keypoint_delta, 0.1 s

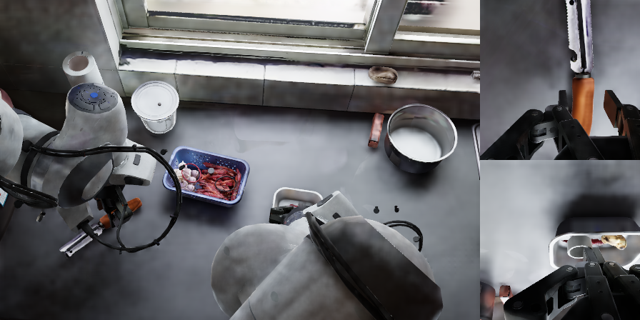R 121 927 403, 7 79 61, -99 -1 14, 3. L -256 927 396, -14 98 -11, -63 0 78, 42. Camera 966, 0 87 49, 100 0 0

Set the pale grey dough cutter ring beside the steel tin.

R524464505498509489506510488 L510437502515502507498500506
